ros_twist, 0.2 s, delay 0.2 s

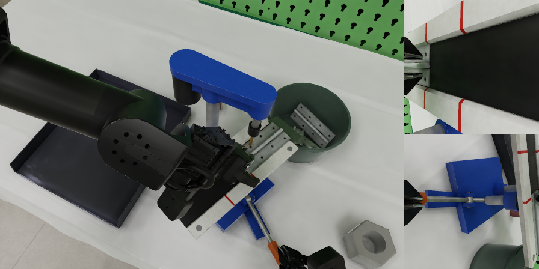R 409 -188 74, 51 60 -61, 77 -64 1, 0. L 524 -36 185, 60 -25 -76, 38 93 0, 16. Camera 216 -96 772, 46 23 -86, 45 -89 0

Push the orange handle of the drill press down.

right_twist: {linear: {x: 0.007, y: 0.009, z: 0.077}, angular: {x: 0.04, y: -0.03, z: 0.01}}
right_gripper: {position: 0.000}
left_twist: {linear: {x: -0.124, y: 0.066, z: 0.053}, angular: {x: 0.00, y: 0.00, z: 0.00}}
left_gripper: {position: 0.018}
